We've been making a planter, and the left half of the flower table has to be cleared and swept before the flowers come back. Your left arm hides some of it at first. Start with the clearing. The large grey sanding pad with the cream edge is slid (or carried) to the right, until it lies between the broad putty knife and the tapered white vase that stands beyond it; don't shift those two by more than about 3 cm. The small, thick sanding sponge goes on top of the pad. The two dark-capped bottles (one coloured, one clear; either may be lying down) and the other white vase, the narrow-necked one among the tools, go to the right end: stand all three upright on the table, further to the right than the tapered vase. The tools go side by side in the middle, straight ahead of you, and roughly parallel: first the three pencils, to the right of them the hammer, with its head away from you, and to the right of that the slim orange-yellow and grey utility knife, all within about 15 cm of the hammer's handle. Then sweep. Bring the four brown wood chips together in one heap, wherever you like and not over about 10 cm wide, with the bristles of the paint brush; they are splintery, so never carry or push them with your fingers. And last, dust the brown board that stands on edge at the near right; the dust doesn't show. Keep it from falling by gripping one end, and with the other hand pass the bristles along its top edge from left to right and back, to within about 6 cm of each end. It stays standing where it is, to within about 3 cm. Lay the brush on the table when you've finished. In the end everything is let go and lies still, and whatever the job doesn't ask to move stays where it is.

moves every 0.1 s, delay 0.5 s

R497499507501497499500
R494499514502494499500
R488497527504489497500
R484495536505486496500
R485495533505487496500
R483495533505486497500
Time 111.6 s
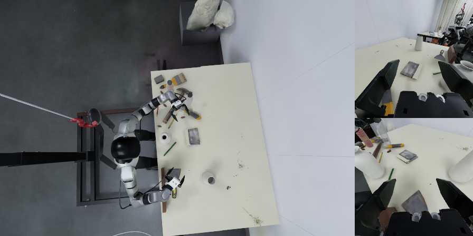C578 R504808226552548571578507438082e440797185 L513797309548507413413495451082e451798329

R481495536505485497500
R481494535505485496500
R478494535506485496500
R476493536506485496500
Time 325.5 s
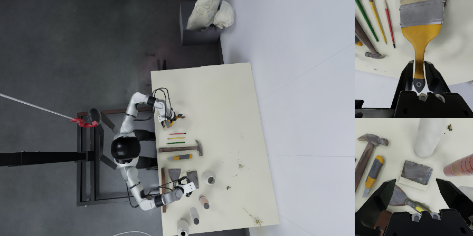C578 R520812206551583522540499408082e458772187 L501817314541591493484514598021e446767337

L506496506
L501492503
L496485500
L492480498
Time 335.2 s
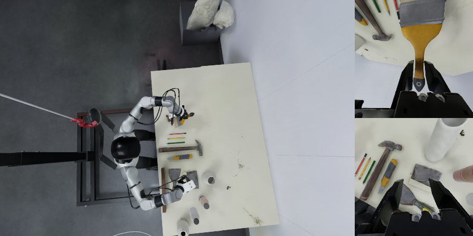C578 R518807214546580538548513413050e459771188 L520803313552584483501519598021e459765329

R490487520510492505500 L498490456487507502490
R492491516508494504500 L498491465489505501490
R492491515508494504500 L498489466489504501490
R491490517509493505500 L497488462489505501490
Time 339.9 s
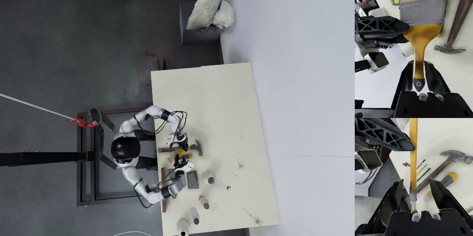C578 R506797252505556583567559456050e469770197 L517792259535566433518565574021e469767315

R498501505502499500460 L498497498
R498500503501499500460 L499497498
R498499503501499500465 L499497498
R500501500499500500482 L498497498
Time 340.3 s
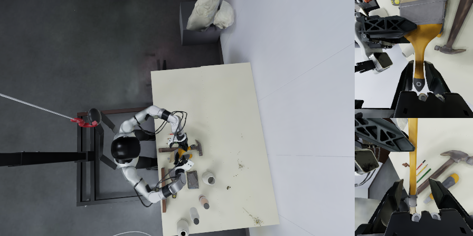C578 R507798254505556583567559456050e469771197 L517792259535566433519565574021e469767315

R500501500500500500482 L498497497
R500501500500500500482 L498497497
L498497498
L498497497
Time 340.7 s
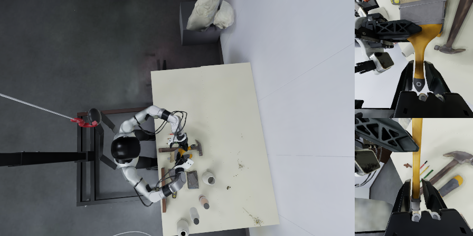C578 R506798256504554584568560458020e470772198 L517792259535566433518565574021e469767315

L498497498
L498497498
L498497497
L498497497
L498497498
L498496497
L498497497
L498497497
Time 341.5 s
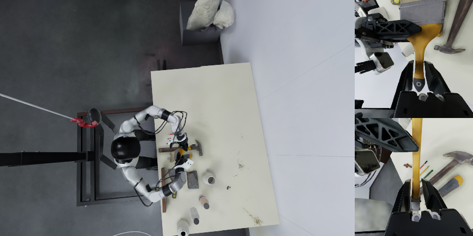C578 R506798256504554584568560458020e470772198 L517792259535566434518565574021e469767315

L498496497
L498497497
L498497497
L498497497498502500520
L498497498498501500520
L498497498498501500516
R499497502 L499498498
R499497502 L499499498
R499497502 L499499498
R499498502 L499499498
R499498502 L499499498
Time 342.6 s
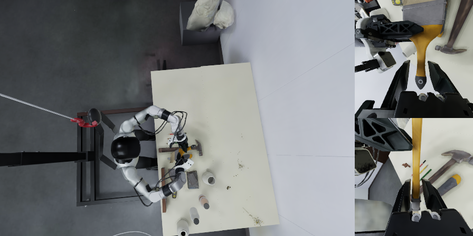C578 R506800255505556583567560456020e470772198 L517791258535565433519566573037e469767316

R499498502 L499499498
R500498501 L498499498
R500498501 L498499498
R500498501 L495493504
R500498501 L492487511
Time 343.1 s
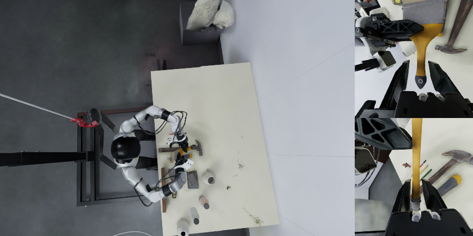C578 R506799255504555583567560457020e470772198 L517791259535565433519566573038e469767316

R501500499502502498490 L486480519498501503500
R503503497505503497490 L481477522496500505500
R502501499505503497490 L484483515496500505500
R506501497509506494490 L486497504493498510500
R507504493513510491490 L488508495491497515500
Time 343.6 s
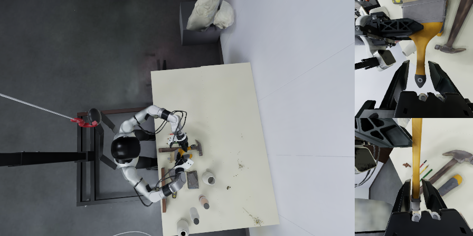C578 R506799255504555583567560457020e469772197 L517790260536565433518566573038e468766317

R507505488515513489490 L489516492489493520522
R507498490516514486490e471525481 L490519489490493521522
R505493489516515485490e469524483 L490521486490492521512
R505490487515516484490 L490521485491492522500
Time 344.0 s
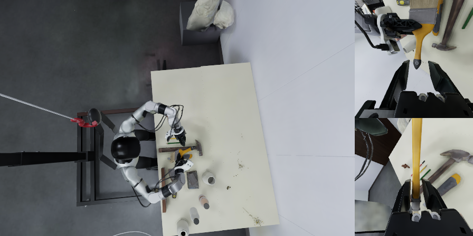C578 R507802254508552585567560457020e467775195 L513783267535564431514569571038e465764322

R503485484513517483490 L488522483491492522500
R500484482513518484490 L488522483491492522500
R494481479513518485490 L487522481491492522500
R492478478513518486490e460509492 L487521481491491522500
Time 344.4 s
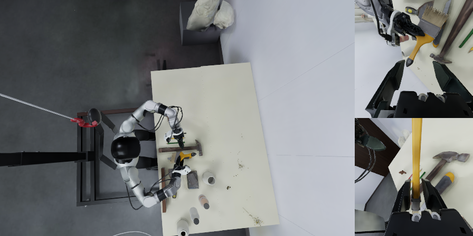C578 R507808249526538589564562455020e458782188 L509788265527562426493577563058e464767324

R488477475512519487490e457508495 L486521481492491522500
R485475472511519487490 L485521481493491522500
R482475470509519488490 L484520481493491522500
R480475470508518490490 L483519482493491521500e501517498
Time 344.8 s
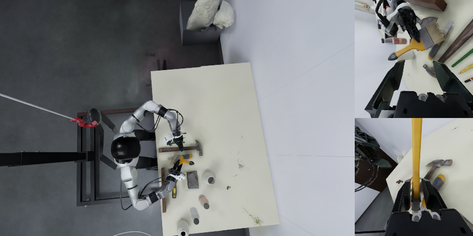C578 R506808241553517583561561449020e443788183 L505796259518560422464578552059e464771324

R486479481505511493490 L488513487495494515500e500514499
R484483481503510495490 L489510487495494513500
R479488477503512498490e464494508 L488509486495493514500
R480492479503511499490e465495509 L487510487496495513500
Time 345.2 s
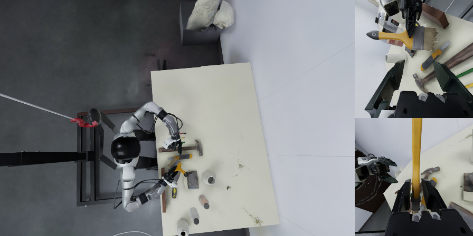C578 R501804230573501568553563443020e428789181 L501803252512557419439569540059e464775324

R480492481500509500490 L486511488496495514500
R476497479498509503490 L484513487496493516500
R477499478498510504490 L485512488496494515500
R482496484498508503490 L482513487497493516500
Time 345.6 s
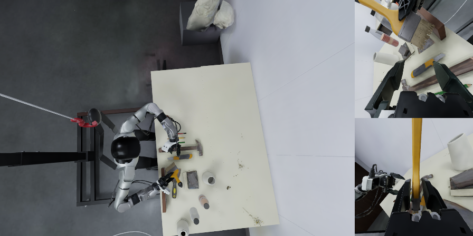C578 R496800222583494556546564438020e418786182 L497808249510556417426560532059e464779323

R484498487498506503490 L480515485497492518500
R488500492499504503490e485493510 L475517483497491521500
R494499497e491499507 L475516484497491521500
R496500502 L482512490498494515500
